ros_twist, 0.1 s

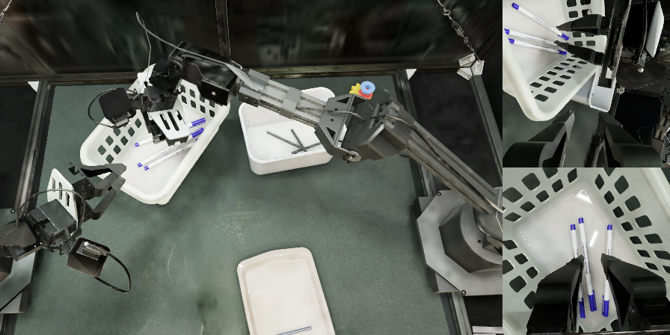R 230 146 87, -11 42 -90, 91 41 8, 18. L 97 172 198, 57 -66 -49, 32 -38 87, 24. Camera -154 -27 796, 40 -2 -92, -5 -100 1

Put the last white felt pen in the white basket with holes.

right_twist: {linear: {x: 0.009, y: -0.037, z: 0.136}, angular: {x: 0.00, y: 0.00, z: 0.00}}
right_gripper: {position: 0.018}
left_twist: {linear: {x: 0.000, y: 0.000, z: 0.000}, angular: {x: 0.00, y: 0.00, z: 0.00}}
left_gripper: {position: 0.024}
